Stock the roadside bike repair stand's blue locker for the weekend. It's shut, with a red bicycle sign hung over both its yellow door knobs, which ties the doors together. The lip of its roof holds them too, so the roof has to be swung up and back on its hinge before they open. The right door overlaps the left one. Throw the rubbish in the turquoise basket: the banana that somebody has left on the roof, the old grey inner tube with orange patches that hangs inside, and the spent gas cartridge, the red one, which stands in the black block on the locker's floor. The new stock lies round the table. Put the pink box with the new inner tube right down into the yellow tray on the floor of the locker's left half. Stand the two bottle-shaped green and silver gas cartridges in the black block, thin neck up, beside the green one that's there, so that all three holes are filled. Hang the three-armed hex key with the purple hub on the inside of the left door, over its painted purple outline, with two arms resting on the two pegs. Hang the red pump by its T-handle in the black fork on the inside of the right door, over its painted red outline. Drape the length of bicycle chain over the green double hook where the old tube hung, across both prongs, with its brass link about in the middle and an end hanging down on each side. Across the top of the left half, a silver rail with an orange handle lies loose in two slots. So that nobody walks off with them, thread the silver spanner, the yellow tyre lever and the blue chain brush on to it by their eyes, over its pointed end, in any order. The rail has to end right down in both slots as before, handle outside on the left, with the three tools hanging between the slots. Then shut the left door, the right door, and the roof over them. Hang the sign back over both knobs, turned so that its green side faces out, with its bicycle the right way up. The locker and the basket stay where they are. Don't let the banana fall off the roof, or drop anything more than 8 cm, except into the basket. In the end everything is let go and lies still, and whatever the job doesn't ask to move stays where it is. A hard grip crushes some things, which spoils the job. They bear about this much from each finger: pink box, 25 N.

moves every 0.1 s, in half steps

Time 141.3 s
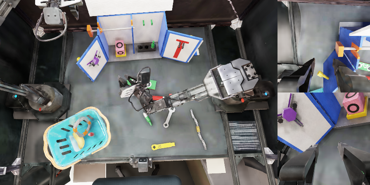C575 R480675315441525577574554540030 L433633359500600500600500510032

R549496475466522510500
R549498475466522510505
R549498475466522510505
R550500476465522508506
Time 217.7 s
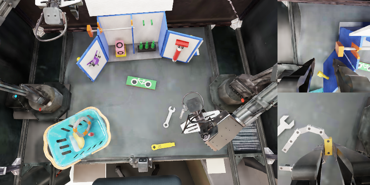C575 R563673274508582556586466538011 L433633359500600500600500510033

R456472541519486489490
R452468545521482485490
R458474537517484489490
R456472541518484490490
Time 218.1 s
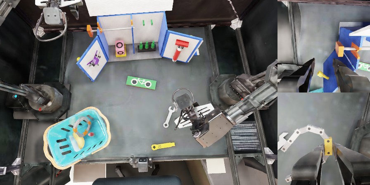C575 R557669282509575566578453542011 L433633359500600500600500510033

R450468547523480486490
R457474539517486489490
R453474544519486489490
R450470549521482488490
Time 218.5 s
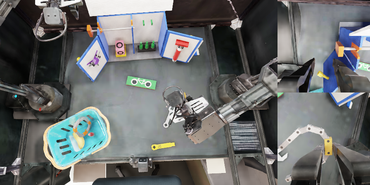C575 R550665290509565575568441544012 L433633359500600500600500510033

R458474540518484490490
R455474543518484490490
R449472551523480486490
R456474541518486490490
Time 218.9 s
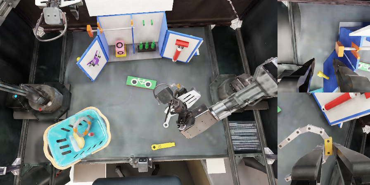C575 R544661298506555583557430543012 L433633359500600500600500510033

R455474546518486490490
R450470549521480488490
R456476541518484493490
R455476546519484492490
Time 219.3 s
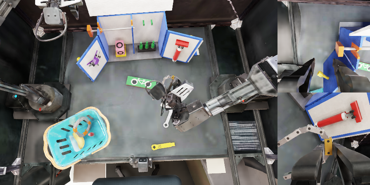C575 R538658307502545589546421540012 L433633359500600500600500510033

R450474552523480486490
R459478545519484489490
R459480547519482489490
R454476554521478485490
